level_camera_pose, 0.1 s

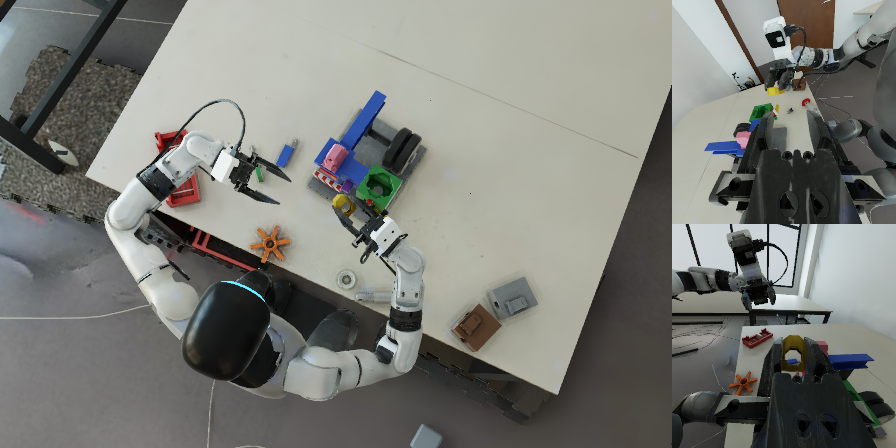R 13 1129 308, -74 -8 66, 67 -7 74, 29. L -104 1109 328, 89 18 -43, -46 27 -84, 43. Camera 1398, 0 97 23, 100 0 0
R503782327426492566567493574029 L474777332589518457454527416043

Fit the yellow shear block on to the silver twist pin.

R491776324414483548550476583000 L474777332588519457454528416044
